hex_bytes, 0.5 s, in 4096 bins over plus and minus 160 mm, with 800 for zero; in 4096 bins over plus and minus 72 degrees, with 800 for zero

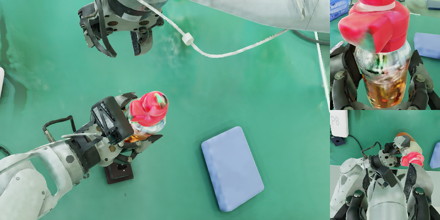R 116 548 266, 2 100 0, 98 -2 19, 56. L 219 728 210, 82 3 57, 57 0 -82, 73. Camera 852, 32 90 28, 94 -33 0

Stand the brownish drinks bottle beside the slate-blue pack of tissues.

80280580180080180088D7F9B4E94D77C7F37FEB7F
